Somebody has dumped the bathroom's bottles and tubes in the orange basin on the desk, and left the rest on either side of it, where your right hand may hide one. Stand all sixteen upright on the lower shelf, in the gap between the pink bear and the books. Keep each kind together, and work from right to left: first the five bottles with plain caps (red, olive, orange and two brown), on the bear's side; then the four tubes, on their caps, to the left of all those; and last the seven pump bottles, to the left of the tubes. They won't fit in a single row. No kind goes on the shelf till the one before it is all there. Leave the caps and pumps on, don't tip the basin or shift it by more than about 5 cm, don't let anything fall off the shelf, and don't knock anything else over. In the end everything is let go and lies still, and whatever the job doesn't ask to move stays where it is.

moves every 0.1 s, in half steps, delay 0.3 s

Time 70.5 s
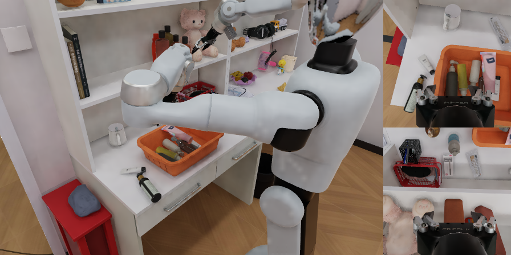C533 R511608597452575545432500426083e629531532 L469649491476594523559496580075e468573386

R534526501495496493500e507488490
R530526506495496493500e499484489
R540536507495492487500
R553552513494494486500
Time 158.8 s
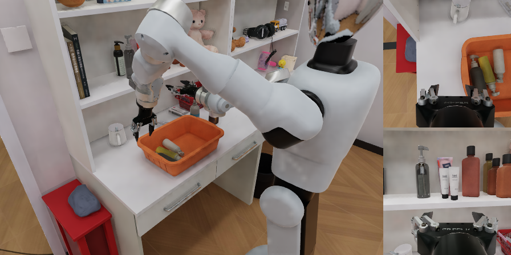C533 R480630552436504577577504564088e609625537 L450659474483596520575500566062e484533388

R554552527493506496500
R535532518494504497500
R533530517497504497500e538528486
R543538521494506497500e546534479
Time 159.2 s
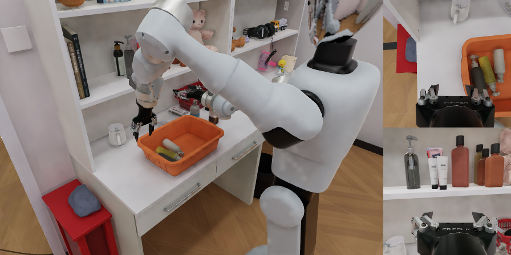C533 R488638555439508579579504561088e617631536 L450659474483596520575500566062e484533388

R556558527491508495500
R535532518496504496500
R533532517497504497500 L512512519501500501510
R542540519494506497500e539522481 L524522539502502504510e502506540
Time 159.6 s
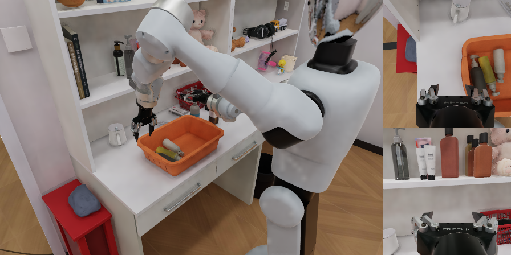C533 R497645559442512580581505558088e625634534 L450659474483596520575499566062e484533389

R552552526494508495500e546528477 L536530546500504506507
R536534517496506496500 L525520529
R536532517496506496500 L528524528499502501500
R543538521494508497500 L530528544499502504500e486534530
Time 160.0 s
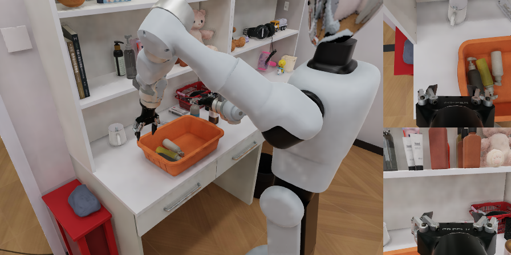C533 R504653563445516582583505555088e632636532 L453662480480596522575501566070e484534394

R554550527494510495500e540516480 L542534558500504506500e480546536
R536534517497506497500e530520479 L527522538
R538536518496508496500 L527520536500502503500
R545542522496508496500 L529524545500500506500e486546530
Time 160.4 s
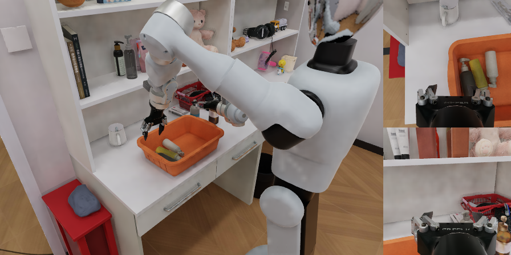C533 R512660567449520584586504551088e638638530 L459667488477595521576504565070e483538401

R554550527494510495500 L542532558500502506500e479564535
R538536518496508496500e527512482 L529522537
R538532518497508497500e526516478 L527518538500500503500
R545544519494508497500 L529522548500498506500e490556534
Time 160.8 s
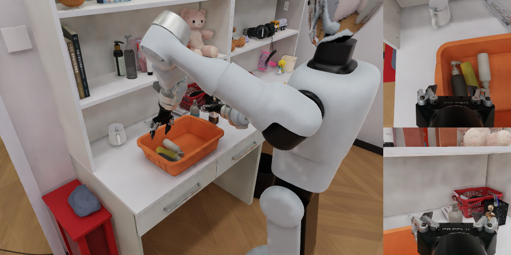C533 R521669570454525585589503546088e643640527 L465672497474594521576506564070e482545408

R555554523494510495500 L545532557500500506500e486576539
R538534518497508494500 L527522536
R536534517497508494500e520510481 L527518538500500503500
R539536519496508496500e525512479 L526518543500498506500e499558531
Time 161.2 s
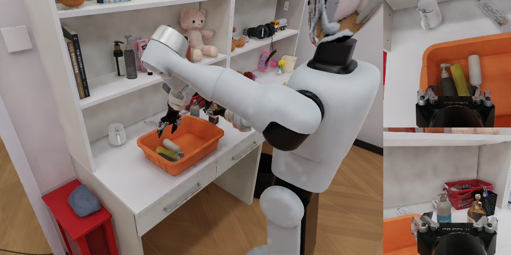C533 R529676574460528587591503541088e648642524 L472677506471593521576509564070e480555415

R542542516496508496500 L537522542e496574529
R527526511 L521516525
R523520510499504499500 L514508523501498501500
R522520512499504499500 L514510521e499550513
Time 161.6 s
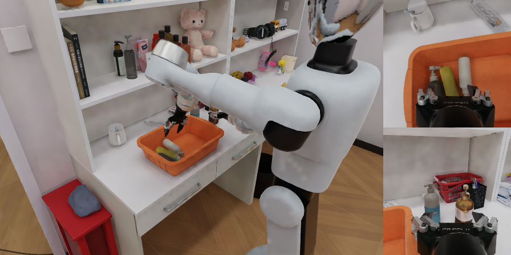C533 R536683577465532588593501537088e652642522 L478681513469593521576511565070e480565421

R520520510497504497500e512510484 L519512520499498501500e496564507
R519516509e512514481 L512512514
R513512504 L508504512
R510512504499502499500 L505504510e497540500
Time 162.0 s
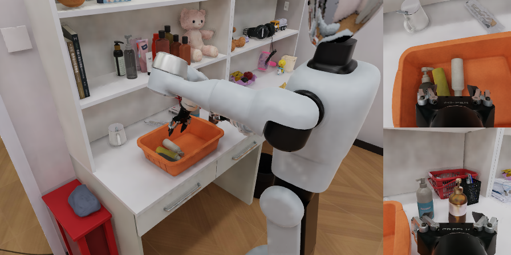C533 R540687579467533588594500535088e654643521 L481683517467592521575512565070e480573423

R509510505 L508506510500500503500e496550499
R512510505499504499500 L510508509
R513512506e504510487 L509504511
R510510507e505512486 L505502510
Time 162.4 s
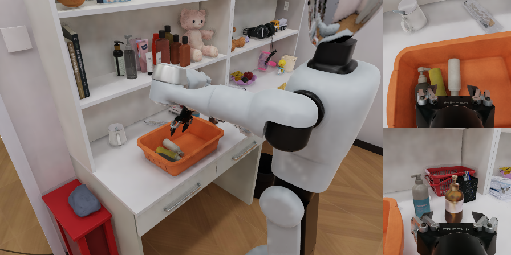C533 R542689579468534588594500534088e656644518 L482684519466592521574513566070e480580424

R507508501 L500504503e500524500
Le498522496
hold
hold
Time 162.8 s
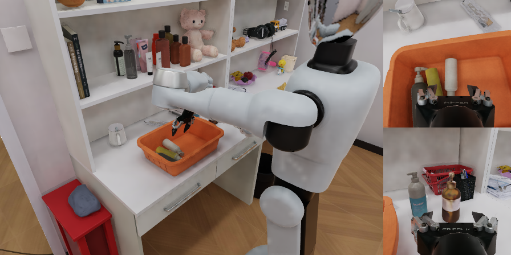C533 R544690580469535589595500533088e657645517 L484684521466592521575513565070e481584425

L496500499
hold
hold
hold
hold
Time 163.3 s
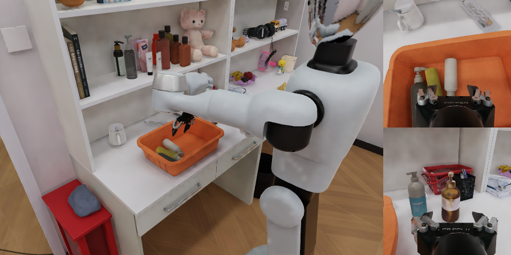C533 R544690580469535589595500533088e657645517 L484685521466592521574513566070e481586425

hold
L490526505500498500491
L479554511500498500491
L481560509497500500493
L479558511e512550508
L478560515e513554509
